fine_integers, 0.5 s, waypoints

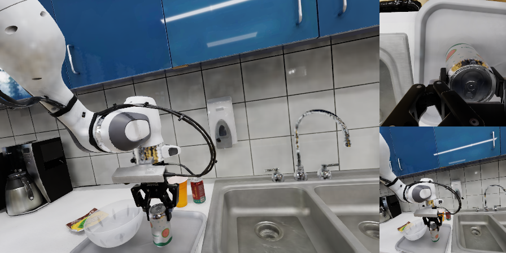R 400 -131 126, -1 2 -100, 1 100 2, 58. Camera -64 -371 430, 97 23 -11, 21 -97 -15
39975,-13078,12578,-159,-31309,-305,5823

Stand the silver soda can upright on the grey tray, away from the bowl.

40916,-14673,8322,-8,-31409,44,8004
